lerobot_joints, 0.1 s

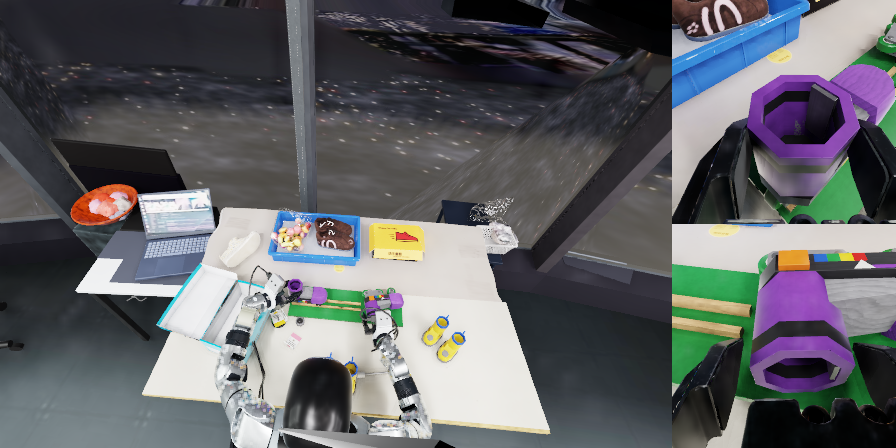R joints -27 -32 21 3 41 24 -10, 403 -136 33, 90 21 -38, 22 -97 -2, 69. L joints -48 47 -18 30 -36 18 -45, 431 152 105, 68 -64 -35, -68 -73 1, 50. Camera -85 -15 1019, 67 5 -74, 11 -99 3
{"right_j1.pos": -27.0, "right_j2.pos": -32.4, "right_j3.pos": 20.7, "right_j4.pos": 2.6, "right_j5.pos": 40.9, "right_j6.pos": 24.0, "right_j7.pos": -10.4, "right_grip.pos": 83, "left_j1.pos": -48.1, "left_j2.pos": 47.1, "left_j3.pos": -18.3, "left_j4.pos": 30.1, "left_j5.pos": -36.3, "left_j6.pos": 18.5, "left_j7.pos": -45.3, "left_grip.pos": 60}

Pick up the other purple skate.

{"right_j1.pos": -27.4, "right_j2.pos": -32.1, "right_j3.pos": 21.0, "right_j4.pos": 3.1, "right_j5.pos": 40.1, "right_j6.pos": 23.5, "right_j7.pos": -10.4, "right_grip.pos": 34, "left_j1.pos": -48.1, "left_j2.pos": 46.2, "left_j3.pos": -19.1, "left_j4.pos": 31.3, "left_j5.pos": -35.3, "left_j6.pos": 17.0, "left_j7.pos": -45.6, "left_grip.pos": 11}
